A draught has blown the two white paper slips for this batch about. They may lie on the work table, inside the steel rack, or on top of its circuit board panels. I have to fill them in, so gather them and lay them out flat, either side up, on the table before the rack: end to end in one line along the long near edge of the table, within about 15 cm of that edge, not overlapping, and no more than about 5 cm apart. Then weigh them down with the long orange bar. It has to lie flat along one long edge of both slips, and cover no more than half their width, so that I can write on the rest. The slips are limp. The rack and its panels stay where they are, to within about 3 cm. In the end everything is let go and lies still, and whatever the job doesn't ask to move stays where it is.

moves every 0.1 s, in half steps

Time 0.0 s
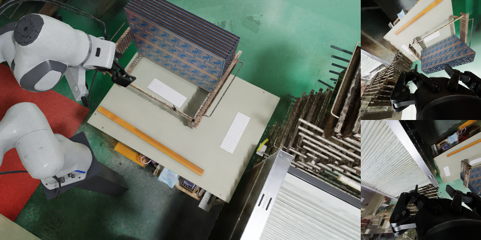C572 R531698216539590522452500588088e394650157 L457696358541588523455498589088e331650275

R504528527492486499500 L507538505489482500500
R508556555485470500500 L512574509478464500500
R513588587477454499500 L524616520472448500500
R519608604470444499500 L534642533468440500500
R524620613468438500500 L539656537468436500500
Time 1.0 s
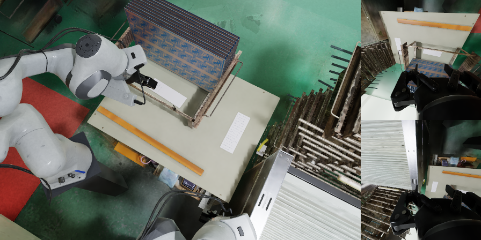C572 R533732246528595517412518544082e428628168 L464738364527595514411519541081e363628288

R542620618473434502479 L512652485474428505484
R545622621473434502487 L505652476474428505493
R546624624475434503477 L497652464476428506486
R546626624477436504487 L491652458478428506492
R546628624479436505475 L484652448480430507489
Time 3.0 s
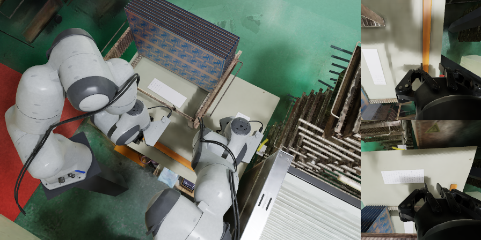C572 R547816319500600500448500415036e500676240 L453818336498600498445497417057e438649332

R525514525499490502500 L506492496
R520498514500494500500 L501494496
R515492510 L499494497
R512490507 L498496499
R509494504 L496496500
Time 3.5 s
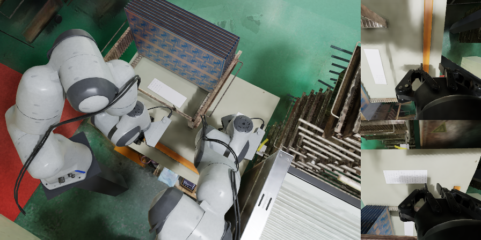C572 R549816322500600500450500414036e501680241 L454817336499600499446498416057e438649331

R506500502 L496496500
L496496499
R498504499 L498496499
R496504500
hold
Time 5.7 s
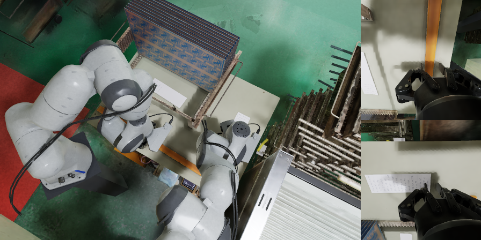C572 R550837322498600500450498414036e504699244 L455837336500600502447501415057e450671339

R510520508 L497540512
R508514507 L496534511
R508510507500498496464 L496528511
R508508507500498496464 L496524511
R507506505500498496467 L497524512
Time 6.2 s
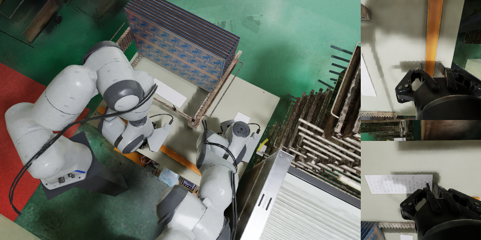C572 R550839323498600500450499414023e503700244 L455838336500600502447501415057e451673340

R504508501500498496477 L497524512
R502508501499498497488 L496522511
R502508501501498498492 L494518509
R502506501501500498492 L496510505
R502506501502500501492 L499506504
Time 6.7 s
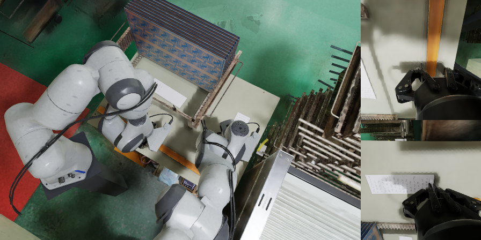C572 R551839323500600499451499413009e503701245 L455840337501600501446501416057e451676342

R502506501 L497506503
R502506501 L497506503
R502506501 L497506503
R502506501 L497506503
R502506501 L497506503
R502506501 L497506503
R502506501 L497506503
R502506501 L497506503
R502506501 L497506503
R502506501 L497506503
R502506501 L497506503
R500506500 L497506503
R500506500 L497506503
R500506500 L497506503
R500506500 L497506503
R500506500 L497506503
R500506500 L497506503
R500506500 L497506503
R500506500 L497506503
R500506500 L497498501
R500506500 L499492502
R500506500 L499492502
R500506500 L497492501
R500506500 L497492501500500500460
R500506500 L497492501500500500460
R500506500 L499492502500500500460
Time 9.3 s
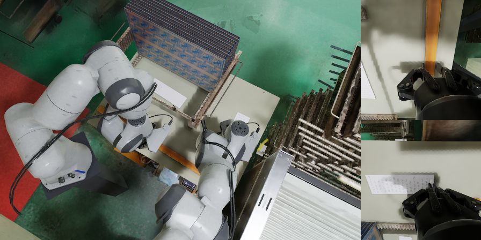C572 R551839323500600499451499413009e503701245 L454840336501600501445501416040e450675342

R500506500 L503496508503500499460
R500506500 L501492503500500500465
R500506500 L500492500500500500469
R500506500 L500492500500500500469
R500506500 L500494500500500500469
R500506500 L500494500
R500506500 L500494500
R500506500 L500494500
R500506500 L500494500
R500506500 L500482500
R500506500 L500472500
R500506500 L497468481497498501490
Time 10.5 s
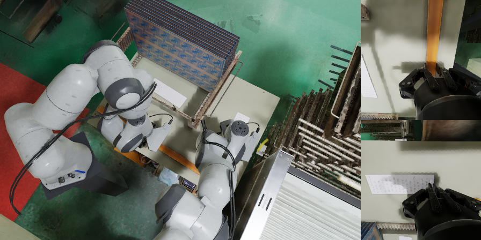C572 R551839323500600499451499413009e503701245 L455839337502600502446502416032e450675342

R500506500 L492466460497496503490
R500506500 L487470441494494504490
R500506500 L484474431493492506490
R500506500 L485478436493490506490
R500506500 L488478448496490505490
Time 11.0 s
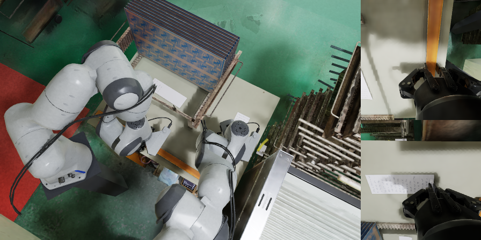C572 R551839323500600499451499413009e503701245 L454838330501600498446499416032e450674341

R500506500 L491484458498492506490
R500506500 L491486462498492506490
R500506500 L493490463499492504490
R500506500 L493492463499492504490
R500506500 L493498469499492504490e515494467
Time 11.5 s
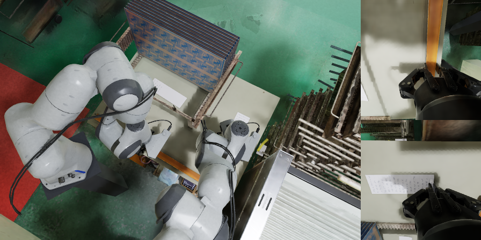C572 R551839323500600499451499413009e503701245 L453837327500600497447498415032e451674340

R500506500 L491504475500492504490e516502470
R500506500 L492506477500494504490
R500506500 L492506482
R500506500 L494504487
R500506500 L497502490
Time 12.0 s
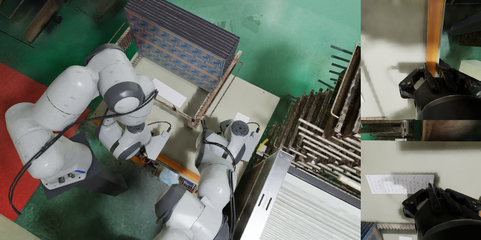C572 R551839323500600499451499413009e503701245 L452838325499600497448497414032e452674338

R500506500 L499500491
R500506500 L499500491
R500506500 L499500491
R500506500 L500500494
R500506500 L500500496
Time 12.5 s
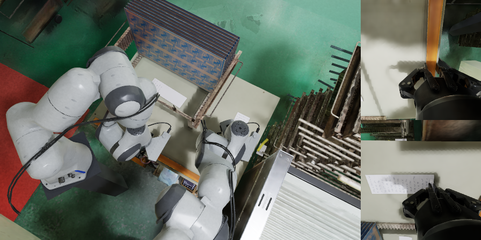C572 R551839323500600499451499413009e503701245 L452838324499600497450497414032e453674336

R500506500
R500506500
R500506500
R500506500
R500506500
R500506500
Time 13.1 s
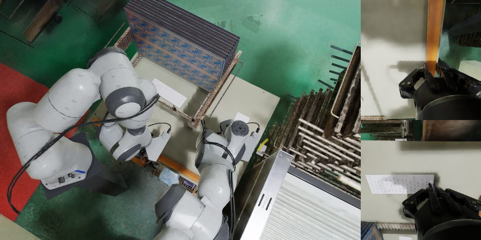C572 R551839323500600499451499413009e503701245 L452839323498600498450497413032e453674336

R500492500 L500496500498500499515
R500478500 L500496500498500499515
R500452500 L500488500498500499515
R500426500 L500482500498500499508
R490406492500522500492 L497444507498510499500
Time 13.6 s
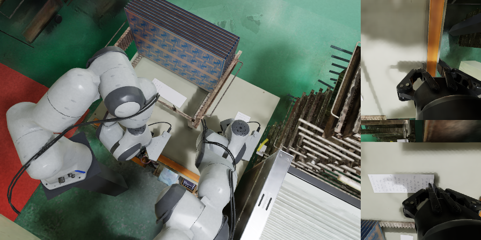C572 R552836325501600501451501413009e502699245 L453838324498600498450497413047e452672335

R479394483499542502492 L495408513498522499500
R457386468499560504492 L489370532498538499500
R442384457497568503492 L486344552498552499500
R433388452497572503492 L481332570498562499500
R427394450497574503492 L478326577496566499500
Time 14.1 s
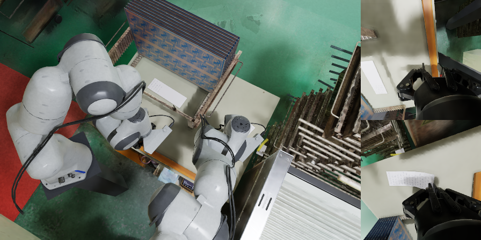C572 R549822325501600502425502434009e499685245 L454819332498600497432496427047e439651330

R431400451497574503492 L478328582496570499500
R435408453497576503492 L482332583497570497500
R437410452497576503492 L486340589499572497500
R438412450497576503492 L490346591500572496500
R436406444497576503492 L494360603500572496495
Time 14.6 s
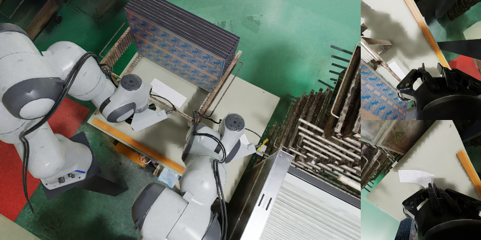C572 R542812322501600501405501467009e493673245 L453794347497600495410495457047e412630321

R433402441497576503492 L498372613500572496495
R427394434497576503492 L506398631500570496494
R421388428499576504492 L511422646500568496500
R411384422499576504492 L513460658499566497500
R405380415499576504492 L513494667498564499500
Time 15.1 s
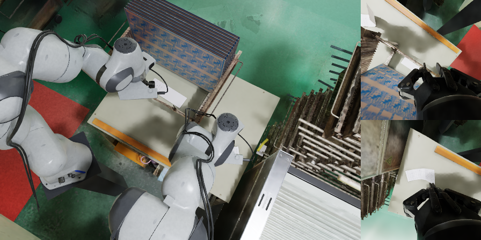C572 R533796317501600501401501515002e482657241 L453773371499600495400499499039e397625317

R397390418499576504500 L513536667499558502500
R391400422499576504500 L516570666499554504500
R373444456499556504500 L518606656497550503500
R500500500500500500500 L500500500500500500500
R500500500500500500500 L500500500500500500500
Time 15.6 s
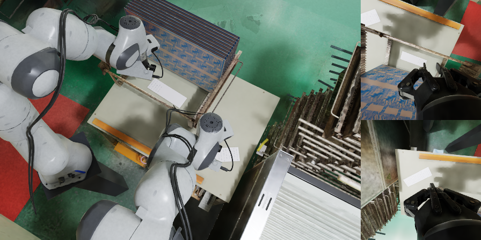C572 R521786314502600502409501541000e473646235 L453779393496600495403498523039e407630329

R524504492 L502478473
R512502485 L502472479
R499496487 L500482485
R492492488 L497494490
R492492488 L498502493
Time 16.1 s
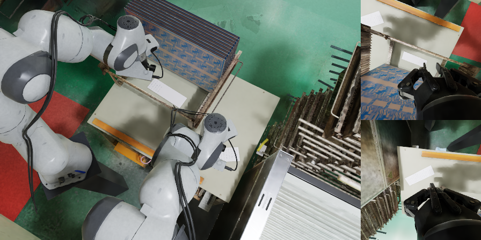C572 R525787315503600502409502542000e474648236 L454775391498600495402499521039e404629326

R490492487 L498506493
R490492487 L500504496
R490492487
R490492487
R492492488 L500500504
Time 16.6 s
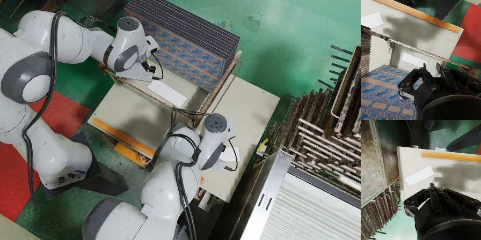C572 R524787314502600502409501542000e474647236 L453776390497600495402499521039e404629326

R492492488 L500500504
R493492491 L500500504
R494494493
R497498497
hold
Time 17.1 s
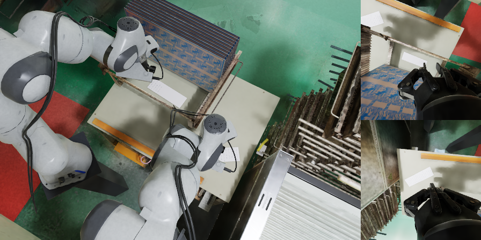C572 R523786313502600501409501542000e474646235 L454776390498600496402499521039e404629326

hold
hold
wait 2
R494538504503488499514 L503520520500506500500
R485572505504478500508 L506538539500510500500
R480606507509466499513 L507576563498522499500
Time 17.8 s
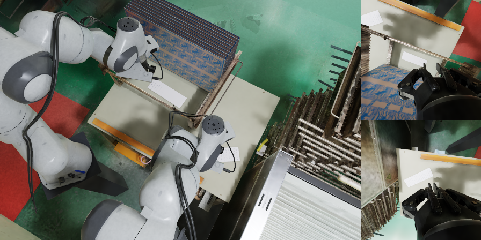C572 R521789313501600502408501538010e475648236 L454777392498600497403499523039e406630328

R479628509511460500500 L508610583497532501500
R483638510511458500515 L508636594496544500500
R485638511511456500510 L511652597492552499500
R485636516512456498515 L520650590490550498500
R486632518512456498508 L530642581491542496500
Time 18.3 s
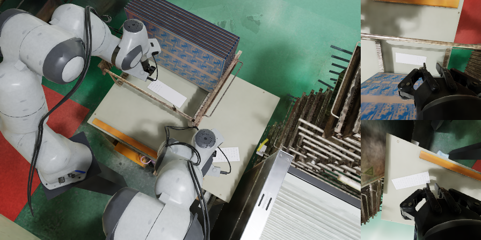C572 R515811311500600506401499515028e482658242 L452795405495600498412497547039e416641343

R491624522512460498513 L535630563493530495500
R494618526512462498505 L535618548493522495500
R503596525512474498500 L529588531493514495500
R510576523509482499500 L520560519493510495500
R515560521507490498500 L516536513493506495500
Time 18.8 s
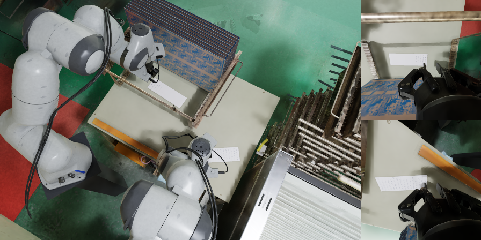C572 R511827312498600509400498500036e487670247 L455810412495600497417497556039e423653354

R517550522505492498500 L512520507495506496500
R516550519505494498500 L511516504495504496500
R514554519505494498500 L510516502493504495500
R513556516505494498500 L506516500495502496500
R513554516505494498500 L503514499494502498500
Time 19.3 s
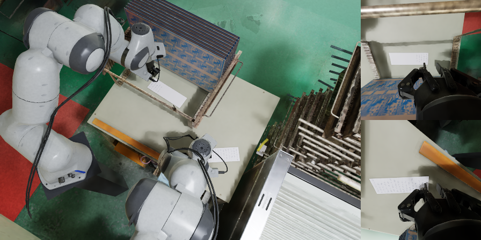C572 R512833313497600509400497499036e489676249 L456812413496600497418499558039e422655356

R514550514506494496500 L501510498
R514544514506494496500 L503504497
R514540514504494495500 L504500495
R515538512503494497500 L502496494
R515530512503496497500 L500496496
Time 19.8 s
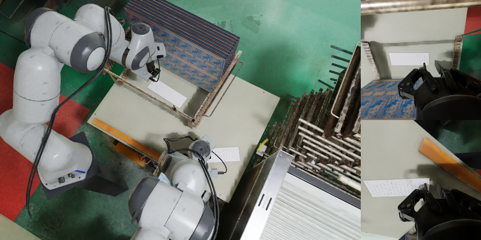C572 R512838313497599510400497499036e490680250 L457813413497600495419501558039e422656357

R515526512503496497500 L497496497
R513522510503494497464 L496496499
R513520510503494497464 L498496499
R513520510503494497467 L498496499
R513520510503494497477 L498496499
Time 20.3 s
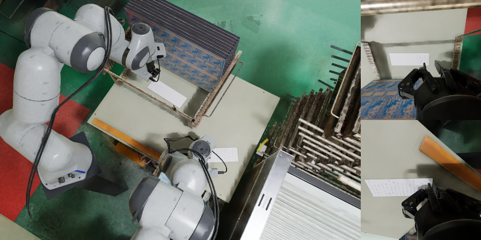C572 R512838313497599510400497498011e490681250 L457813413497600495418501558039e422656357

R512518507503496497487 L498496499
R510516506503498497492 L498496499
R510516506503498497492 L498496499
R510516506503498497492 L498496499
R510516506 L498496499
R510516506 L498496499
R510516506
R510516506
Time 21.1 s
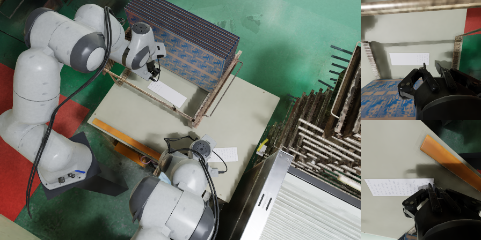C572 R512839314497599510400498497008e490681250 L457812413497600495419501558039e422656357

R510516506 L496500499
R509516504 L496500499
R509516504 L497500497
R509516504
R509516504
R509516504
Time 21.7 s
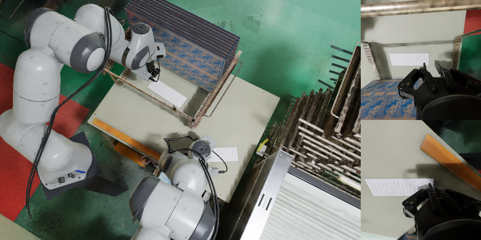C572 R512839314497599511400498497008e490681250 L456813413497600495419500558039e422656357

R509516504
R509516504
R509516504
R509516504
R509516504
R509516504
R509516504
R509516504
R509516504
R509506504 L503520514
R509494504 L507540526500498500500
R499494508 L508562529
R487494512 L510584530
R461496521501510498492 L511598526
R437496529501518498492 L510606523
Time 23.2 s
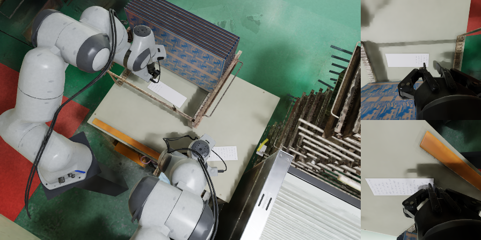C572 R511838316498599512400498498008e488681251 L456820414496600494418500558039e424661360

R415498535501530498492 L511604522
R405498538499538497492 L512598520
R402498534500542496492 L513586520
R406496531498544495492 L514576519
R408496530500544496492 L514564519
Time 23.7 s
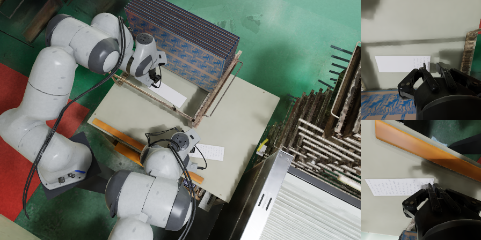C572 R494838324501599513402499517008e474681258 L456833414495600494419499558039e428671364

R411498529499544497492 L513556516
R412498532499544497492 L514550514
R416498533499544497492 L512546513
R420500535499544497492 L513542511
R420500533499542497492 L513540511
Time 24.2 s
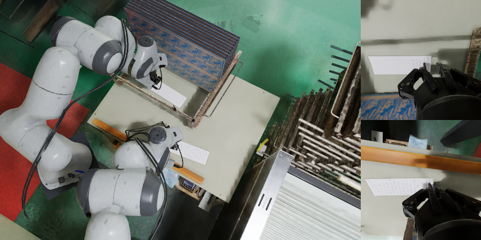C572 R476838331505599513408499540008e457682262 L456837415495600495419499558039e429676366

R438500527497532497492 L511534511
R454500518496522499492 L511530511
R467500513496514499492 L512526509500498496462
R475500509496510500492 L512524509500498496461
R486500503496508500492 L510522508500498496464
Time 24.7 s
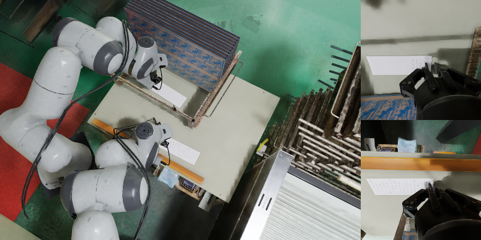C572 R467838335507599513412500547008e447684263 L456839415495600495419499558022e429677366

R491500501496508500492 L510522508500498496474
R496500499496508500492 L509520506499498497483
R497500497496508500492 L504520506499498497492
R497500497496508499492 L505518504499498497492
R497500497496508499492 L505518504501500498492
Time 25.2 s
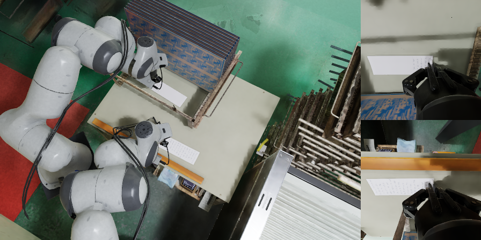C572 R467838335507599512413500549008e446684263 L457839416496600494418500557009e428678367

R497500497498506499492 L505518504
R497500497 L505518504
L505518504
L505518504
L505518504
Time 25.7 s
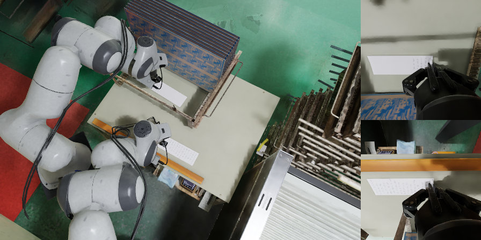C572 R466839335507599512414501550008e445684263 L457839416496600494418500557009e428678367

L505518504
L505518504
L505518504
L505518504
R501498498500500500514 L505504504
R501498498500500500512 L505488504
R501490498500500500512 L505460504
R501484498 L505432504
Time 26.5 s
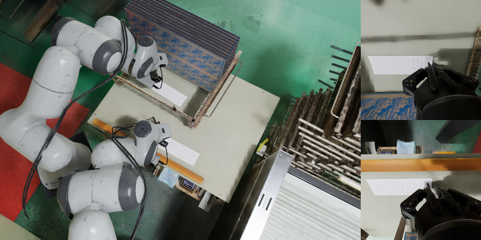C572 R467839335508599512414501551021e445684263 L457838417497600495418500557009e427676367

R501456498 L502392501
R499428497 L497360492
R514394482 L488324480
R530370462 L483300472494500504492
R554364435497498503500 L481280462494500504492
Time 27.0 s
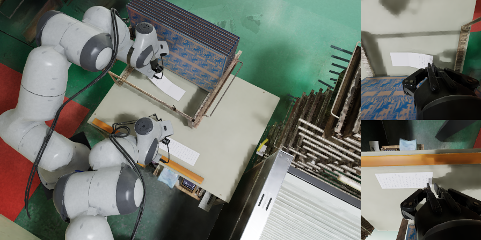C572 R470828336509599513415501552020e446676261 L461816420499600496418501557009e423662360

R571366414495496502500 L477270454496500505492
R583374399494494504500 L477268444496500505492
R590380394494492504500 L476270435498500506492
R588384393496492505500 L479276423498500506492
R585384394496492505500 L482282415500500506492
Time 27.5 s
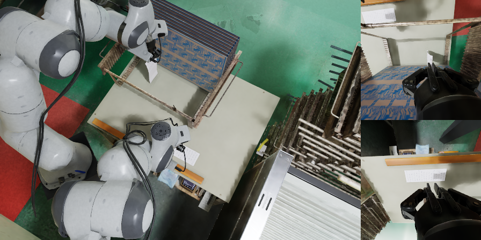C572 R486812324508599510415501553020e454660252 L462781417499600495418502557009e413640345

R580382396496492505500 L484290403500500506492
R577380399495492507500 L487296396
R573376404493490506500 L486304383
R572374406493490506500 L486312374
R570374410493490506500 L480330354502498505492
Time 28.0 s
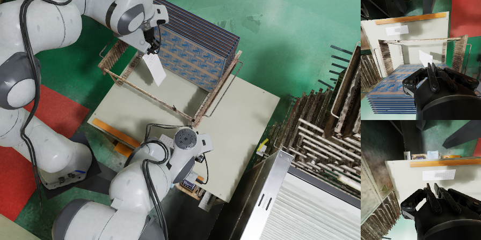C572 R506792307505600505416501553020e462644236 L464742401499600494418502557009e397626319

R570374411495490507500 L477346340505496504492
R571376412495492507500 L468386315506494502492
R576378412496492505500 L459422299506494502492
R577386414494492504500 L451490293504492500492e364514360
R576392418496490505500 L447546298505492498492e370526377
